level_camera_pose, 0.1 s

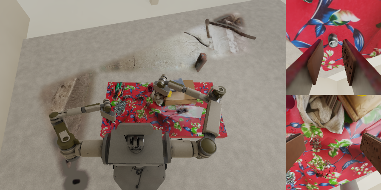R 167 1176 641, -1 100 1, 82 1 -57, 83. L -311 1300 416, -9 96 -27, 89 -5 -45, 26. Camera 1349, 1 88 48, 100 -1 0
R542794410499600501582501443083 L422825354491596473589495455026

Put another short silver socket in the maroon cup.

R542794410499600501582501443084 L422829354491596473589495455025
